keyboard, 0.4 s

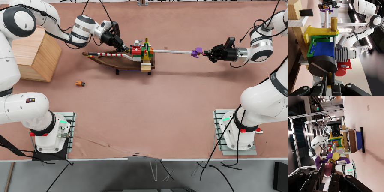R 363 864 619, -100 -3 5, -3 98 -20, 18. L -102 849 634, 80 -3 -60, -1 -100 3, 12. Camera 1027, 0 93 37, 100 0 0

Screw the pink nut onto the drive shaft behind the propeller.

R> d4 x18 L> d1 x12
